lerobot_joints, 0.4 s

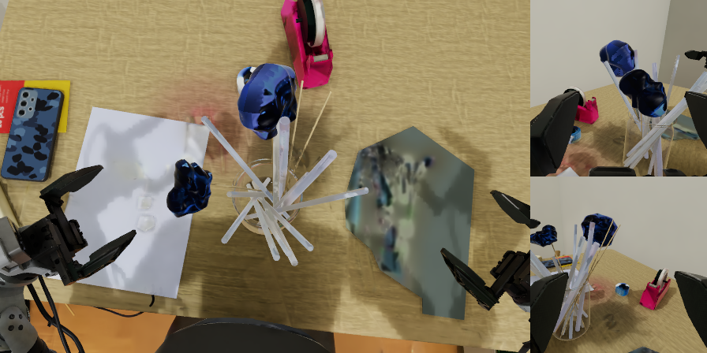R joints 7 -44 -46 -14 59 13 77, 213 -227 269, 58 81 10, 81 -59 7, 82. L joints 8 27 55 -35 -58 35 -70, 189 182 251, 60 -77 22, -80 -60 6, 82. Camera 149 19 701, 20 -1 -98, 12 -99 4
{"right_j1.pos": 7.3, "right_j2.pos": -44.4, "right_j3.pos": -46.4, "right_j4.pos": -14.2, "right_j5.pos": 59.1, "right_j6.pos": 13.2, "right_j7.pos": 76.9, "right_grip.pos": 100, "left_j1.pos": 7.7, "left_j2.pos": 26.8, "left_j3.pos": 55.0, "left_j4.pos": -35.4, "left_j5.pos": -58.2, "left_j6.pos": 35.4, "left_j7.pos": -70.4, "left_grip.pos": 100}

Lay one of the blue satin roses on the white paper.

{"right_j1.pos": 7.3, "right_j2.pos": -44.4, "right_j3.pos": -46.5, "right_j4.pos": -14.3, "right_j5.pos": 59.1, "right_j6.pos": 13.3, "right_j7.pos": 76.9, "right_grip.pos": 100, "left_j1.pos": 6.1, "left_j2.pos": 22.1, "left_j3.pos": 48.0, "left_j4.pos": -33.7, "left_j5.pos": -53.8, "left_j6.pos": 32.0, "left_j7.pos": -72.5, "left_grip.pos": 100}
